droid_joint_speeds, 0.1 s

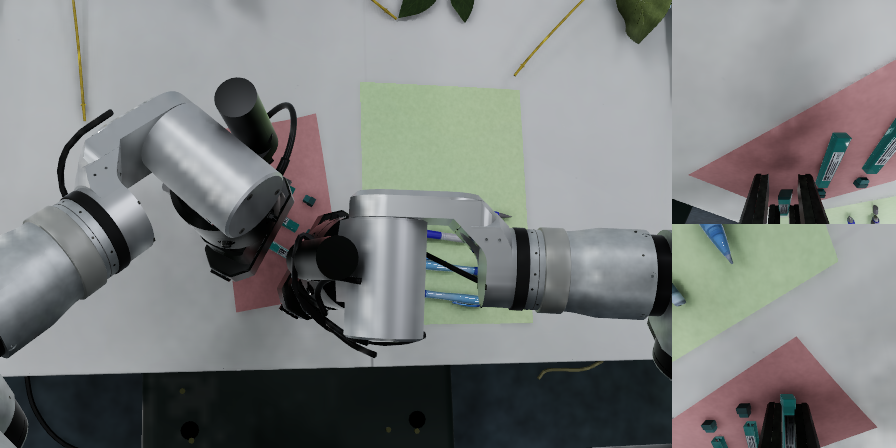R joints -57 -9 79 -76 -33 68 117, 216 75 25, 6 10 -99, -87 49 0, 9. L joints -38 41 -51 -88 59 64 -14, 243 126 28, -15 -27 -95, 87 -49 0, 21. Camera 142 201 860, 14 -19 -97, -1 -98 19

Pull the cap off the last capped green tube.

[0.01, 0.00, 0.00, 0.00, 0.00, 0.00, 0.00, 1.00, 0.01, -0.02, -0.01, 0.00, -0.02, -0.02, -0.01, 0.74]
